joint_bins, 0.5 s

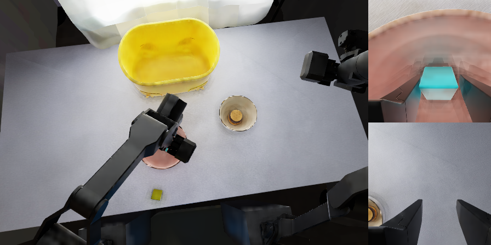R joints -20 110 121 -86 1 0, 375 -387 222, 23 -9 -97, -35 -94 1, 33. L joints -35 108 75 -49 0 0, 305 36 35, 12 -8 -99, -57 -82 0, 37. Camera 157 -4 757, 27 -3 -96, -10 -99 0

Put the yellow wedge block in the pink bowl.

128 128 128 128 128 128 98 129 96 159 61 128 117 135
